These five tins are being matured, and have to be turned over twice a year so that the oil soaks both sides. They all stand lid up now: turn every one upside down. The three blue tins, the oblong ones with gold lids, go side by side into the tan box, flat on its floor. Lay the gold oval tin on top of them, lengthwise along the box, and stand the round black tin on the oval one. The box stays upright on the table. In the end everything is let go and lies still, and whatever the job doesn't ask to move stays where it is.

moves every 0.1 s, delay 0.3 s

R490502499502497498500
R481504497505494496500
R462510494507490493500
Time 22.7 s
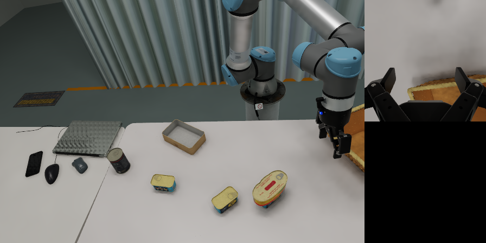C544 R576680376502599487506487401089

R452514492508488492500
R437519490508488491500
R432521489507488491500
R428523488506489492500
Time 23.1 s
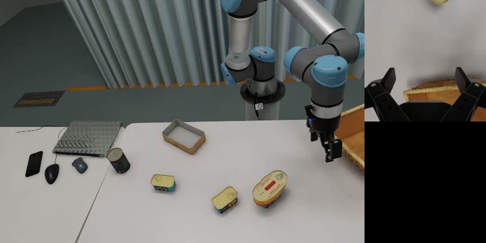C544 R565683375510599495516494401089

R429524489506489492500
R429525488506490492500
R428526489506490491500
R429527489505490491500
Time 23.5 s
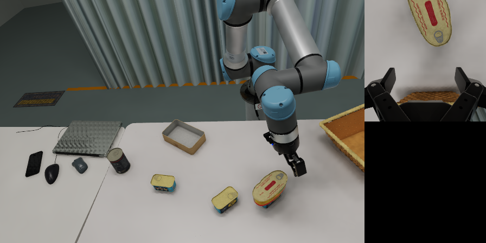C544 R540691371520598506530500405089

R430527489505490491500
R432528489505490490500
R434529489505490489500
R444528491505490489500
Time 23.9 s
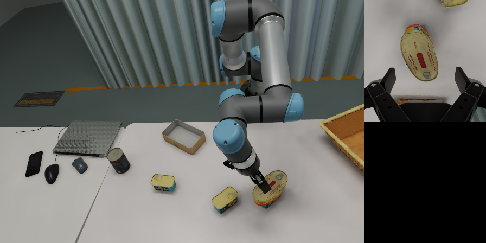C544 R514700367529594516542502409089

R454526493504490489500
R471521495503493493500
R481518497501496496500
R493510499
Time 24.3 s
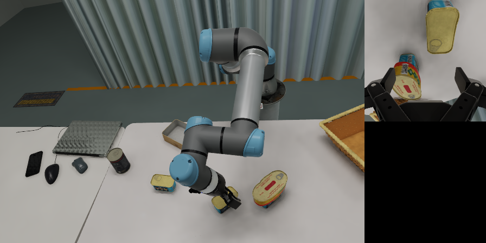C544 R493710363539588526553502415089

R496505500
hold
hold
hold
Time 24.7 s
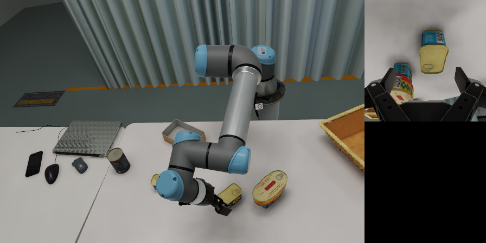C544 R488715362541586529556500417089

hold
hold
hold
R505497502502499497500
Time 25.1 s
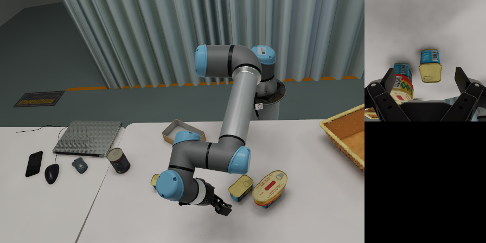C544 R488715362541587529556500417089

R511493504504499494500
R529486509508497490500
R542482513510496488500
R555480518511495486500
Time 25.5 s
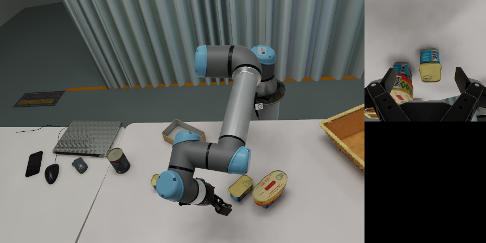C544 R490714363544585531557501418089

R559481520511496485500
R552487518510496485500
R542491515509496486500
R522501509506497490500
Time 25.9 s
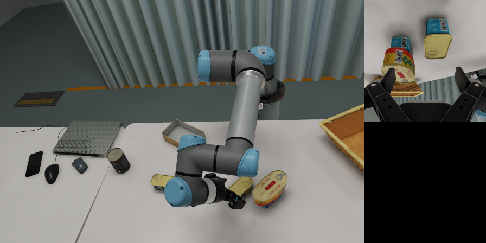C544 R507708369554571544561502421089

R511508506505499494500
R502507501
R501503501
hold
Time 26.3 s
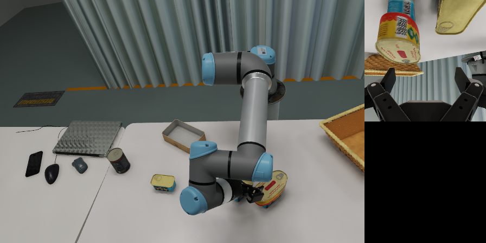C544 R517707373561559552564500424089

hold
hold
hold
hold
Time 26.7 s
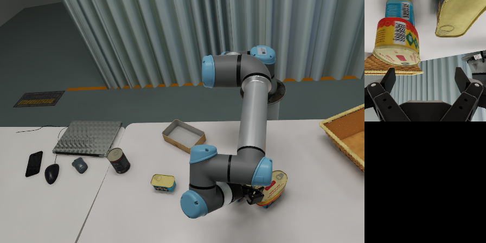C544 R518708374562558553564501423089

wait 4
R491498501
R482496503
R470495506
R465497508
R470511507
R478525505
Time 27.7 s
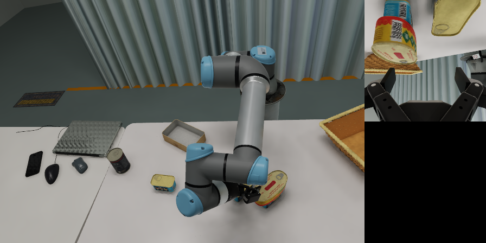C544 R513706374562558552564500423089

R491537503
R495539501
R500537501
R500533500
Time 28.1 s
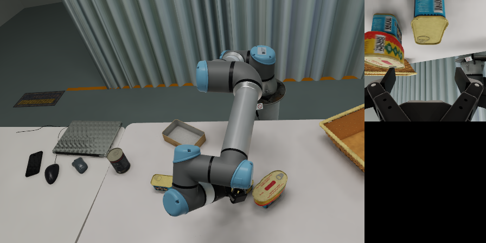C544 R504712376562558552564500423089

R500524501
R500518500
R500510501500500500460
R500507501500500500460
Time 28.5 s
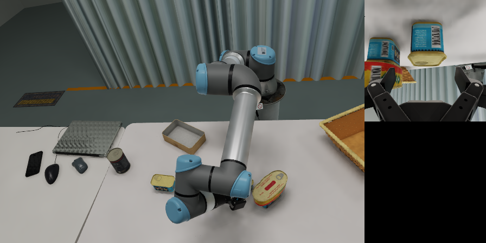C544 R504723376562558552564500423089

R500503501500500500460
R500500500500500500460
R500500500500500500460
R500500500500500500460
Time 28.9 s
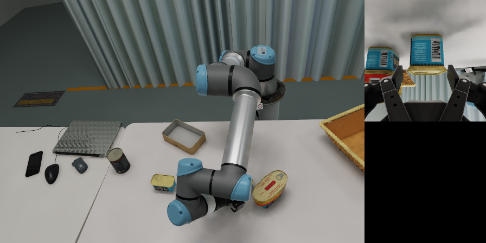C544 R504726376562558552564500423056

R499491501500500500460
R499483503
R497476507489494495490
R495477510479488490490
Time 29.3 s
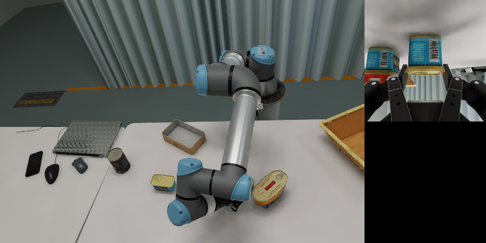C544 R504726376562558552564500423056

R493479515467481486490
R493482516464478486490
R492485519461475486490
R491487519461474487490
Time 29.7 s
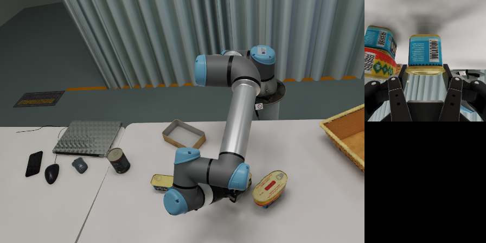C544 R502718379562563547572478434056

R491490521462473489490
R490491522462472491490
R490493523462471492490
R489494524462470493490
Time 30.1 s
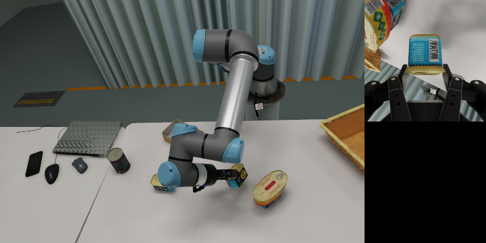C544 R499713387561572533579443479056

R490496523463470495490
R490498522463469497490
R491500520464469499490
R492502519464468501490
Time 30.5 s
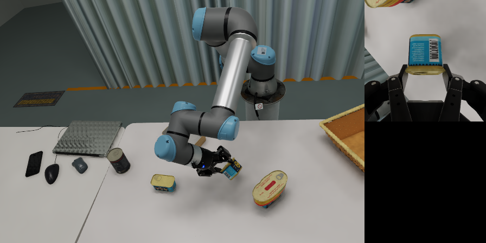C544 R496710395558579519570440537056

R493503516466469503490
R493504515468469504490
R495505511474474504490
R496505509478478504490
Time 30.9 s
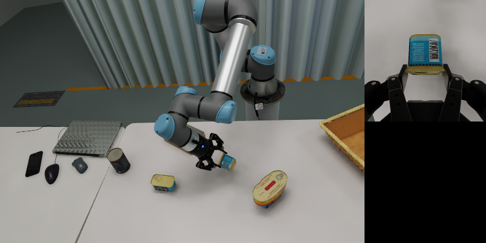C544 R493711402553585504546468583056

R497507505486486503490
R497509504490490502490
R499507502496496501490
R500504502
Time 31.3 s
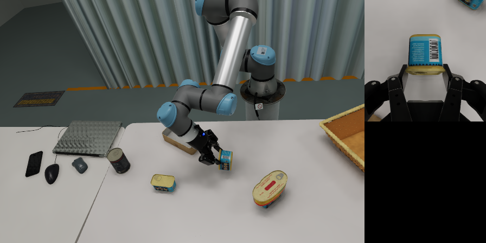C544 R491713405549587493519496598056

hold
hold
hold
hold
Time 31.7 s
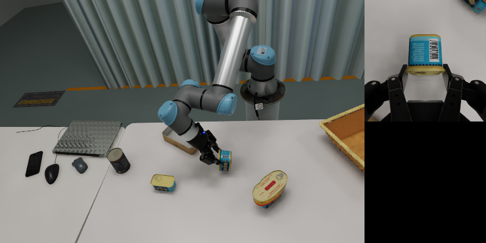C544 R491714406549587492516500599056

R498506501
R495511502
R494515502
R496515502
R498512501
R499509501
R499505500
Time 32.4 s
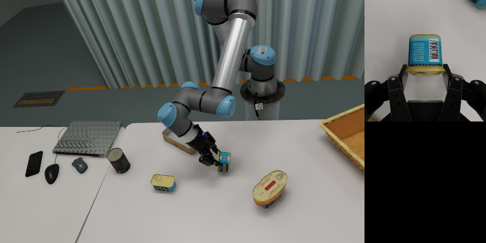C544 R489718406549587492516500599056

R500503500
hold
hold
hold
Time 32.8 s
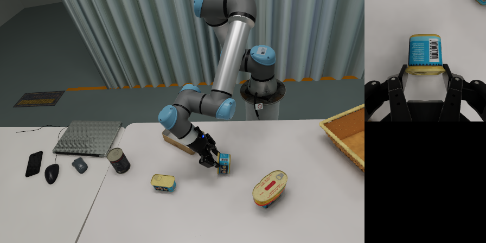C544 R489720407549587492516500599056

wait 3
R500500500501500500534
R500499500501500500534
R500497500501500502534
R500495500500500505524
R501494500501500511510
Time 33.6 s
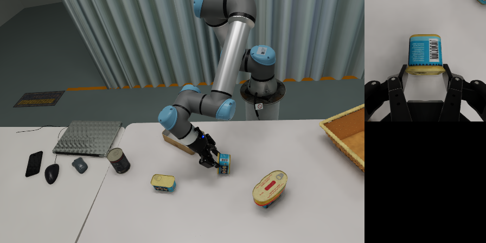C544 R489720407549587493516499599066

R502495500502500514500
R503496499504500520500
R503497499504500523500
R506498499505500528500
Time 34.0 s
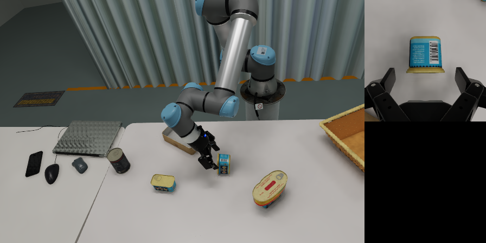C544 R489719407539592494516500599089

R507499499504500529500
R508501499505500530500
R508502499505500529500
R509504498505500530500
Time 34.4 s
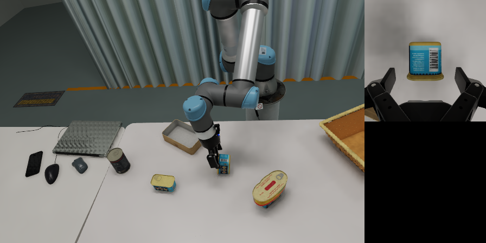C544 R491718406508600499516499599089

R509505498505500530500
R508506498505499530500
R508507499505499530500
R507509499505499529500
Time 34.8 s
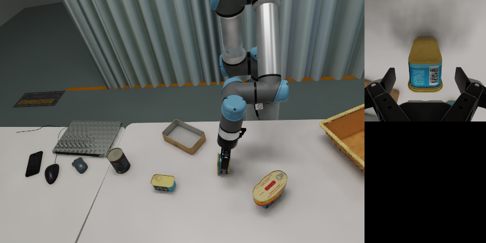C544 R494720406470595505516500599089

R507510499504500528500
R504509500504500524500
R503508500504500521500
R501508500503500515500
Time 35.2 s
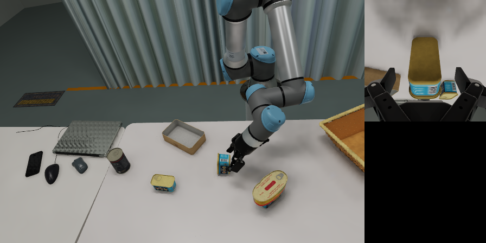C544 R497723405438578510516500599089

R502509499502500511500
R501506500500500505500
R500503501
hold
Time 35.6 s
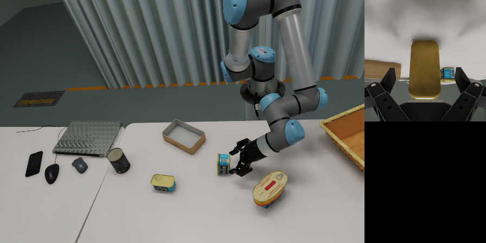C544 R498726405423563512516500599089

hold
hold
hold
R500499500500501500460
